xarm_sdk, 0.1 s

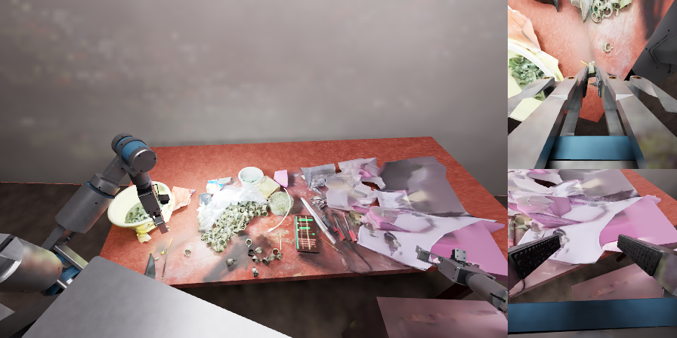R 625 -403 104, 74 0 -68, 2 -100 1, 92. L 379 475 138, 0 -1 -100, -69 -73 0, 13. Base. Head 21 43. Camera 47 20 855, 69 25 -68, 35 -94 0
right.set_servo_cartesian([625.5, -402.8, 104.0, 179.0, -47.4, 1.8])
right.set_gripper_position(837)
left.set_servo_cartesian([379.3, 475.2, 138.1, 179.8, -0.2, -43.5])
left.set_gripper_position(117)
base.move(0.0, 0.0, 0.0)
head.move(20.5, 42.9)

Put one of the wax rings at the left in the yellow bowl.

right.set_servo_cartesian([625.4, -402.9, 104.0, 179.0, -47.3, 1.8])
left.set_servo_cartesian([405.2, 525.8, 147.2, 179.8, -0.2, -43.6])
left.set_gripper_position(33)
base.move(-0.2, 0.1, 0.0)
head.move(20.4, 42.9)
